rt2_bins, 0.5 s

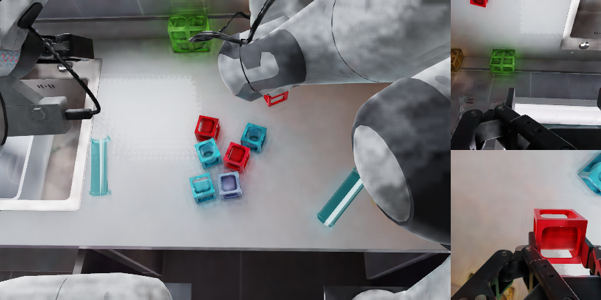R 476 -34 97, 2 -1 -100, -41 91 -2, 45. L 350 288 402, 49 0 -87, -3 100 -2, 88. Camera -2 2 912, 37 7 -92, 2 -100 -7

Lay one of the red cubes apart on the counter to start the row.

0 144 104 115 127 128 71 241 128 128 128 128 128 128 0
